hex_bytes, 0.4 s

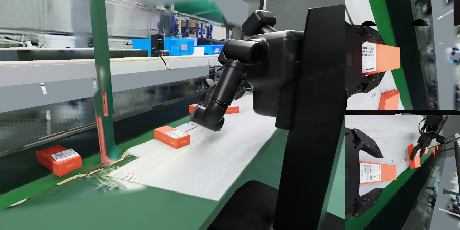R 409 332 1528, -68 68 -27, -37 1 93, 108. L 183 365 1325, -42 67 61, 83 0 56, 91. Camera 433, 0 29 96, 100 0 0

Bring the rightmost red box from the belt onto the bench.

8008008008008008000056A48428217C8808834891
